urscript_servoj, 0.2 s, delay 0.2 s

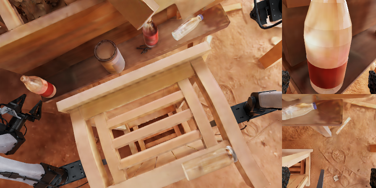R joints -13 76 99 -84 -5 -13, 277 -484 309, 50 -1 -87, 2 -100 3, 94. L joints 32 117 32 58 70 23, 369 483 49, 76 -63 -15, -63 -77 5, 94. Camera -9 -8 890, 26 0 -97, -32 -94 -9
servoj([-0.2223, 1.3296, 1.7353, -1.4576, -0.0939, -0.2309]) # right
rq_move(0) # right
servoj([0.5640, 2.0410, 0.5513, 1.0113, 1.2165, 0.4030]) # left
rq_move(0) # left

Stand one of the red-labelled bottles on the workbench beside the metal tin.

servoj([0.3658, 2.1677, 0.6853, 1.1526, 1.0248, 0.2627]) # left
